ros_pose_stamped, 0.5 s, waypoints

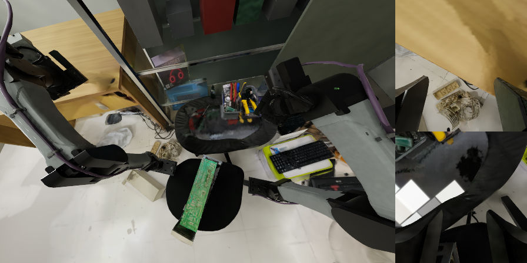R 278 -176 229, 50 -13 -86, -35 -93 -6, 51. L 232 579 360, 54 63 -56, 76 -65 0, 78. Camera 18 10 657, 32 16 -93, 20 -98 -10
right_pose: {position: {x: 0.2785, y: -0.1759, z: 0.2285}, orientation: {x: 0.946, y: -0.182, z: 0.266, w: 0.019}}
right_gripper: {position: 0.0513}
left_pose: {position: {x: 0.2322, y: 0.5789, z: 0.3603}, orientation: {x: -0.801, y: -0.372, z: -0.426, w: 0.195}}
left_gripper: {position: 0.0776}

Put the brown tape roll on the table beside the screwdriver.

right_pose: {position: {x: 0.2786, y: -0.1758, z: 0.2286}, orientation: {x: 0.946, y: -0.182, z: 0.267, w: 0.019}}
right_gripper: {position: 0.0522}
left_pose: {position: {x: 0.2500, y: 0.6665, z: 0.3744}, orientation: {x: -0.762, y: -0.400, z: -0.451, w: 0.236}}
left_gripper: {position: 0.0781}
